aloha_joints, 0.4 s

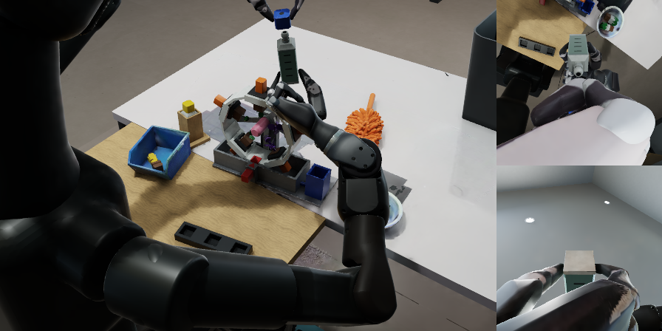R joints -51 -33 24 6 -138 16 -55, 490 -86 359, 75 53 39, -52 84 -14, 32, tips -14 87 168, -12 133 175, -20 99 121, -39 101 117, -57 106 111. L joints -115 22 -47 40 -10 4 -64, 446 -92 488, -22 -30 -93, 51 -85 15, 24, tips 8 100 163, 7 147 175, 24 114 117, 31 107 108, 55 106 110. Camera -214 -485 834, 62 44 -65, 57 -82 -2
[-2.008, 0.389, -0.819, 0.695, -0.178, 0.078, -1.117, 0.30, 0.008, 0.100, 0.163, 0.007, 0.147, 0.175, 0.024, 0.114, 0.117, 0.031, 0.107, 0.108, 0.055, 0.106, 0.110, -0.890, -0.568, 0.411, 0.097, -2.410, 0.273, -0.958, 0.40, -0.014, 0.087, 0.168, -0.012, 0.133, 0.175, -0.020, 0.099, 0.121, -0.039, 0.101, 0.117, -0.057, 0.106, 0.111]

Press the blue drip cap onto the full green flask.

[-1.997, 0.418, -0.939, 0.682, -0.265, 0.051, -1.037, 0.00, 0.008, 0.100, 0.163, 0.007, 0.147, 0.175, 0.024, 0.114, 0.117, 0.031, 0.107, 0.108, 0.055, 0.106, 0.110, -0.890, -0.568, 0.411, 0.097, -2.410, 0.273, -0.958, 0.00, -0.014, 0.087, 0.168, -0.012, 0.133, 0.175, -0.020, 0.099, 0.121, -0.039, 0.101, 0.117, -0.057, 0.106, 0.111]
